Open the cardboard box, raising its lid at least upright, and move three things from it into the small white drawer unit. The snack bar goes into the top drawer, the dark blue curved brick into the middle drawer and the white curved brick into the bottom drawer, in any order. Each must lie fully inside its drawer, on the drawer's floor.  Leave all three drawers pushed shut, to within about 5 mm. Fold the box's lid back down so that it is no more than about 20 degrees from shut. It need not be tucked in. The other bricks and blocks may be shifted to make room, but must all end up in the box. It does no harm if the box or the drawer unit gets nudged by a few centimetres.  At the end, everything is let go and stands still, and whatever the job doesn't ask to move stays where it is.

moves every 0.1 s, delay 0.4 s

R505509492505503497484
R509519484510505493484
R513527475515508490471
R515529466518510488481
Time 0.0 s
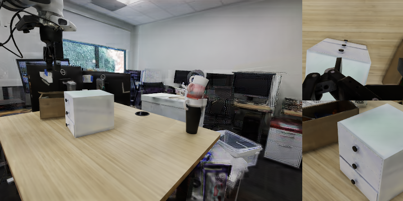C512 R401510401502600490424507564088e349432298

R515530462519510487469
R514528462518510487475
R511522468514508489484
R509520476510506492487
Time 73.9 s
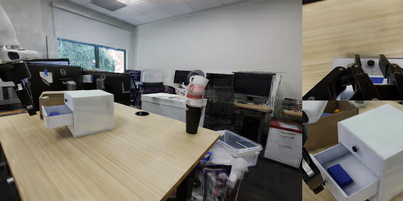C512 R397546375520597512438503578035e332447266

R528506522502498496500
R527505522502498496500
R525505521501498496500
R523505520501498496500
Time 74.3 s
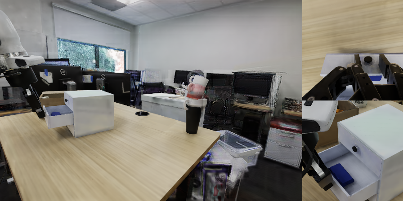C512 R402549382523595520437499578035e335441274

R520505518501498497500
R516505514
R513504512
R512504510
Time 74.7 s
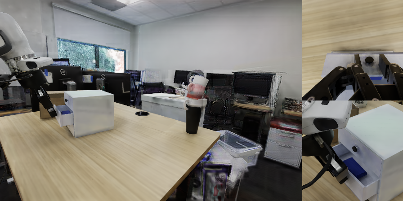C512 R409549387527593523437499578035e338437283

R511503510
R512503510
R512503510
R511503509
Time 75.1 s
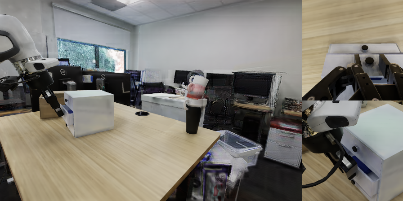C512 R413550390528593524437499578035e340435288

R509504507
R506504505
R505504504
R504503503
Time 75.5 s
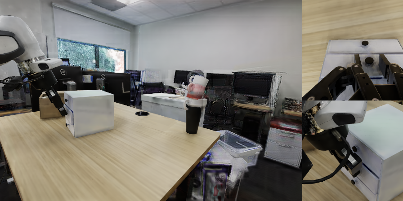C512 R415550392528593524437499578035e342434291

R504503502
R503502502
R502502501
R501501501
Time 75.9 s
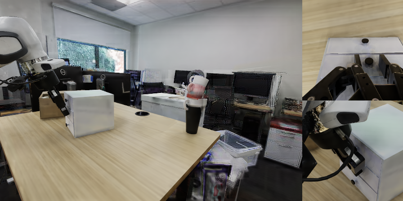C512 R416550393528593524437499578035e343433293

hold
hold
hold
hold
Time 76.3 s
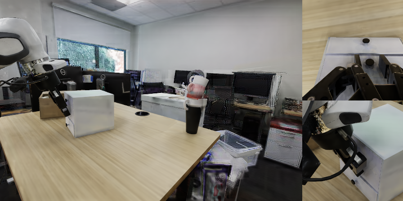C512 R416551393528593523436500577035e344433294

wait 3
R499509499
R497518497
R496524496
R495525494
R495524494
R495521495
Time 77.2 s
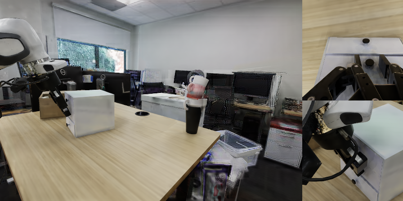C512 R417551394529593524435500576035e344433296

R495519495
R495517496500503500500
R495517495500503501500
R495517495500503501500
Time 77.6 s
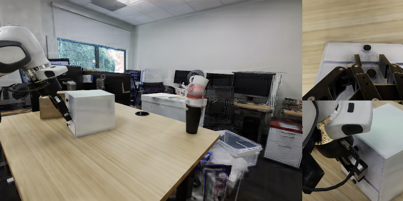C512 R417557394529593524434501575035e347432301

R495516495
R495513495
R495510495
R495507494
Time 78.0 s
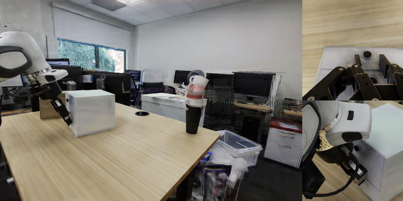C512 R417560394529593524434501576035e348431304

R495505494
R495504494
R495503494
R495503495
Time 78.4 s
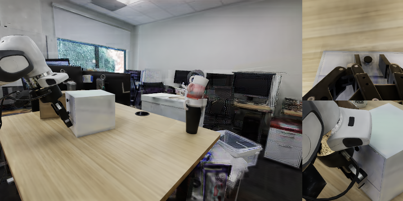C512 R417563394529593524435501576035e350431307

R496502496
R497500497
R499499498
R500498499
